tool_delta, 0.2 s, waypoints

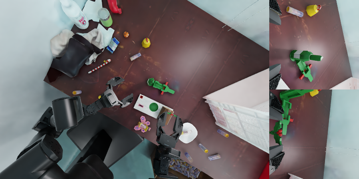R 199 623 -171, 34 43 84, 93 -4 -36, 55. L -31 646 -17, 69 58 43, 51 2 -86, 82. Camera 778, 0 100 -5, 100 0 0

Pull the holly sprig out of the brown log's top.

R513522472510490472494
